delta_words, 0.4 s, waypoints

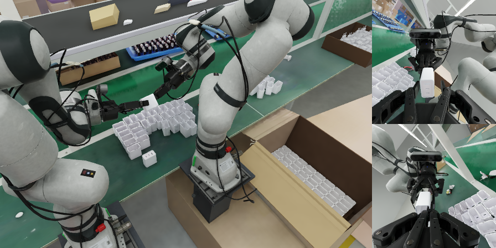R -144 661 792, -64 26 -72, -42 67 62, 3. L -165 646 757, 89 14 44, 41 -67 -62, 56. Camera 901, 0 71 71, 100 0 0

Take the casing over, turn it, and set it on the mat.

R right 0 tipaway 0 close 3 L left 1 down 5 away 4 tipnear 1 tipleft 1 close 44
